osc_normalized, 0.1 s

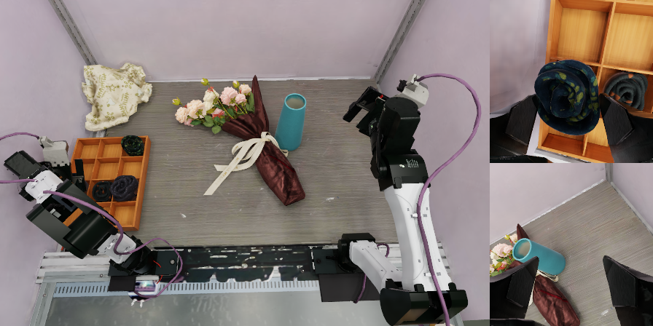R 309 -325 342, 93 -22 -28, -31 -90 -32, 86. L 232 560 92, 59 24 -77, 18 -97 -16, 76. Camera -184 -7 953, 49 0 -87, -1 -100 -1

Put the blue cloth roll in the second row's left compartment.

[0.000, 0.000, 0.000, 0.000, 0.000, 0.000, -1.00, -0.002, 0.002, -0.001, 0.000, 0.000, 0.000, 0.17]
